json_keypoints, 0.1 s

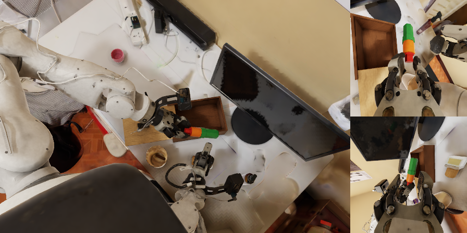R 359 40 197, 78 43 -45, -34 -32 -89, 47. L 344 133 164, 44 -67 -60, -49 -74 46, 20. Camera 200 -2 1041, 17 22 -96, 79 -61 0
{"right": {"points": [264.7, -11.0, 251.0, 370.0, 51.0, 226.5, 347.2, 29.6, 166.8]}, "left": {"points": [291.6, 212.5, 236.4, 334.5, 117.9, 173.1, 353.8, 147.2, 154.8]}}

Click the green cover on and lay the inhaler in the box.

{"right": {"points": [264.6, -11.1, 251.2, 370.1, 51.2, 227.3, 347.2, 29.5, 166.9]}, "left": {"points": [301.8, 206.2, 242.5, 348.5, 126.7, 165.1, 358.4, 142.4, 157.5]}}
